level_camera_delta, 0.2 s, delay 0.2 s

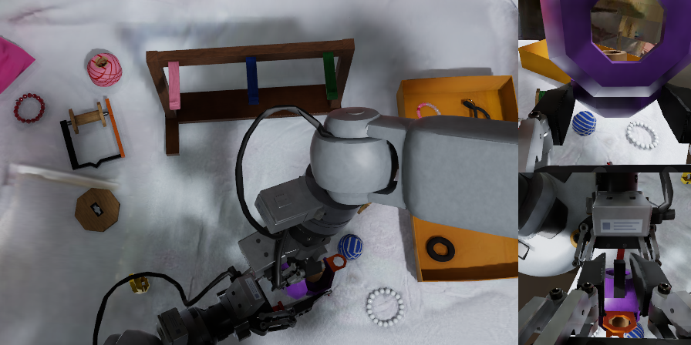R 18 975 168, -28 91 -29, -46 14 88, 22. L 79 1061 189, 89 12 45, 46 -13 -88, 64. Camera 1229, 0 95 32, 100 0 0

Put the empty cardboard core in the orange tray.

R541442528501500502518 L500500500500500500459
